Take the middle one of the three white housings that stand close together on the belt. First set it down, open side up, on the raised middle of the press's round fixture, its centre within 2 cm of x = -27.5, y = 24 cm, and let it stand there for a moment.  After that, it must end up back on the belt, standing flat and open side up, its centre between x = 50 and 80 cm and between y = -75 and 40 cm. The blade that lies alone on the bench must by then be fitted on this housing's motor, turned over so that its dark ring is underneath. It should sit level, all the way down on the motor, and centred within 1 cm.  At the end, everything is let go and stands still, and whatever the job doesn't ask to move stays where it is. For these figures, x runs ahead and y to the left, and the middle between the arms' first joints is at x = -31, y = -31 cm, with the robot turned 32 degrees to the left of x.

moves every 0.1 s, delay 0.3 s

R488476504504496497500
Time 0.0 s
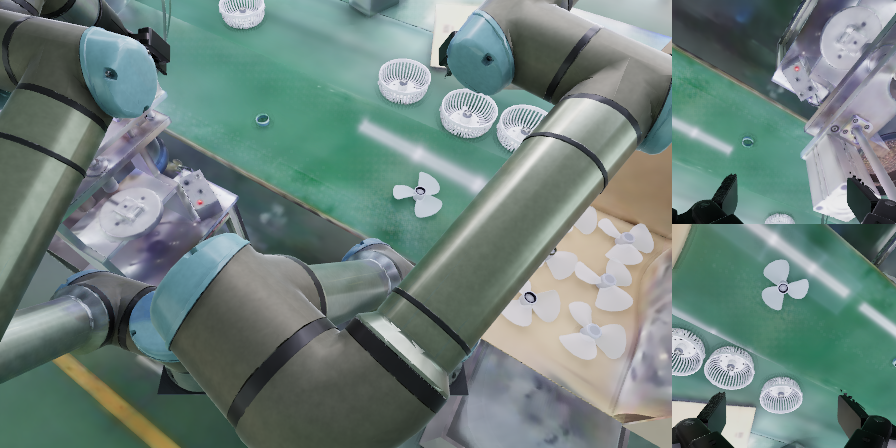C558 R560615397500588548400500501087 L417614399501588548400501500088

R464431508511489491500
R452411508514486488500
R467441503509491492500
R490482500503497498500
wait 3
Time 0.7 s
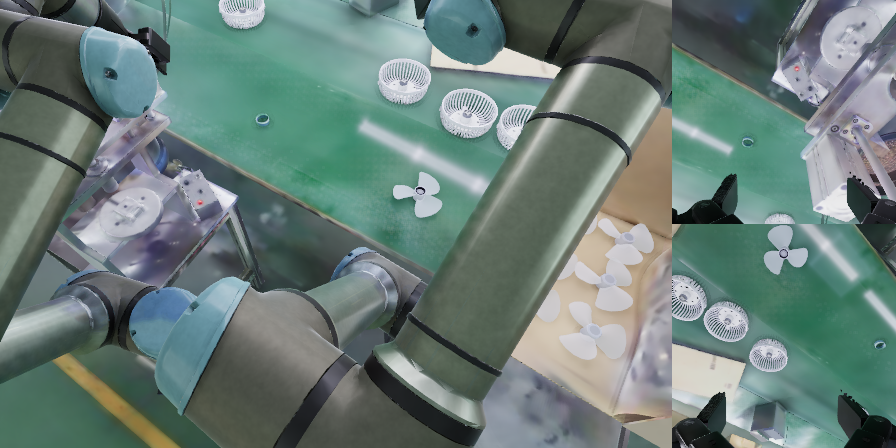C558 R548592399502581559401511488087 L417614399501588548400501500088

hold
L502499504
L508498516501501500500
L518496534502501501500
L530495553503502502500
L543496569504502502500
L557500582505503502500
